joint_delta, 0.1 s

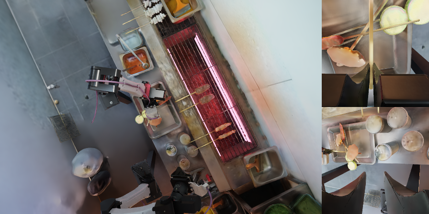R joints -14 53 61 -66 -26 5, 198 -261 358, 57 31 -77, -7 -91 -41, 27. L joints -34 100 40 -22 23 61, 194 117 100, -11 -40 -91, -99 12 7, 4. Camera 221 12 1364, 2 4 -100, 91 -42 0

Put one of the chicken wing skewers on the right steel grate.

R470505478489415455499 L499420557401505502496
